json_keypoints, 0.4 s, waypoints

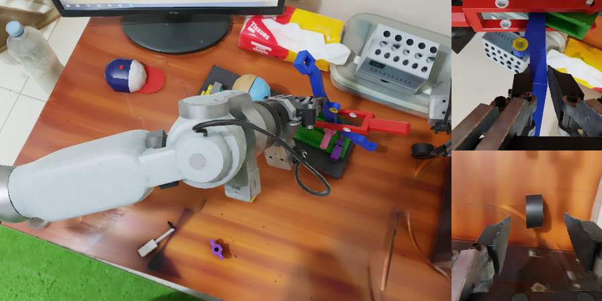R 617 -284 83, 0 9 -100, 99 15 1, 49. L 578 -49 183, 67 -43 -60, 9 85 -51, 16. Camera 240 4 842, 29 10 -95, 32 -95 0
{"right": {"points": [617.7, -295.3, 202.9, 583.0, -289.4, 83.1, 651.3, -279.0, 83.7]}, "left": {"points": [497.4, 2.5, 255.1, 579.4, -34.1, 173.6, 576.3, -64.5, 191.8]}}

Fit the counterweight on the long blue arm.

{"right": {"points": [616.9, -288.8, 156.5, 580.6, -284.4, 36.9, 650.3, -274.8, 36.8]}, "left": {"points": [497.1, 2.1, 255.3, 578.4, -41.2, 177.8, 576.7, -58.2, 188.0]}}
